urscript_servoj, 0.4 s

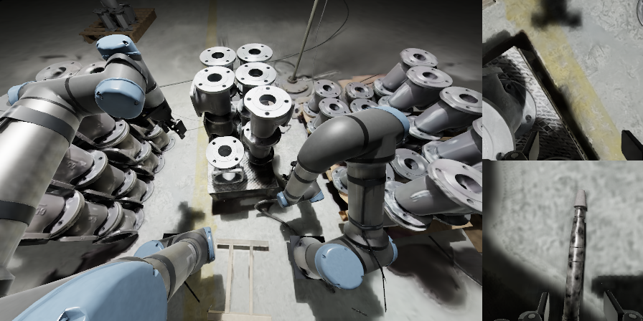R joints -71 -137 -141 16 85 33, 425 -328 22, 17 -4 -99, -25 -97 0, 56. L joints -74 -83 -101 -87 90 -141, 453 293 500, -1 0 -100, 40 92 0, 79. Camera 82 -1 962, 47 2 -88, 2 -100 -1
servoj([-1.2474, -2.3961, -2.4584, 0.2844, 1.4800, 0.5708]) # right
rq_move(93) # right
servoj([-1.2981, -1.4428, -1.7627, -1.5164, 1.5723, -2.4627]) # left
rq_move(24) # left

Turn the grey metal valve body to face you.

servoj([-1.2474, -2.2898, -2.4809, 0.2006, 1.4800, 0.5709]) # right
rq_move(91) # right
